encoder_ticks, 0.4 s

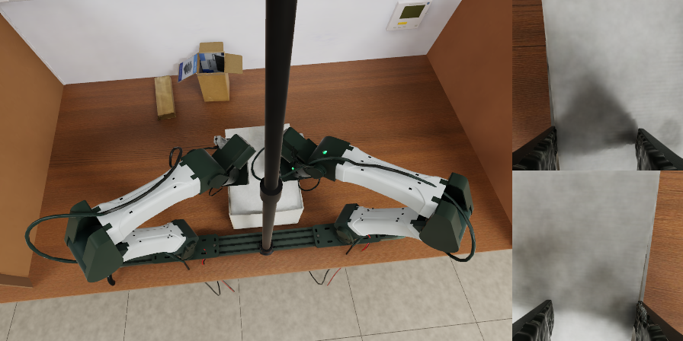R joints 50 62 48 -53 11 42, 178 -84 162, 41 16 -90, 12 -98 -12, 52. L joints -53 63 48 -51 -14 -46, 181 74 162, 44 -17 -88, -10 -98 15, 51. Camera -190 34 890, 46 -3 -89, -9 -100 -2
2616,2748,2593,1441,2176,2530,52,1439,2759,2590,1468,1888,1520,51

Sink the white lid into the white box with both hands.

2607,2758,2629,1460,2180,2533,50,1450,2768,2600,1485,1885,1515,50
